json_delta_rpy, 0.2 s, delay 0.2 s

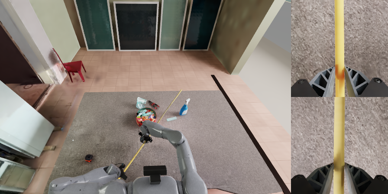R 456 32 104, -7 6 -100, 60 80 1, 15. L 202 227 68, 25 -19 -95, -61 -79 0, 14. Camera -112 58 1326, 69 -3 -72, -3 -100 1

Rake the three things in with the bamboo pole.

{"right": {"position": {"x": -3.4, "y": 2.7, "z": -10.4}, "rotation": {"roll": 0.5, "pitch": 0.7, "yaw": 0.1}, "grip": 0.00}, "left": {"position": {"x": -4.4, "y": 1.8, "z": -5.5}, "rotation": {"roll": 0.8, "pitch": 0.6, "yaw": 0.2}, "grip": 0.00}}
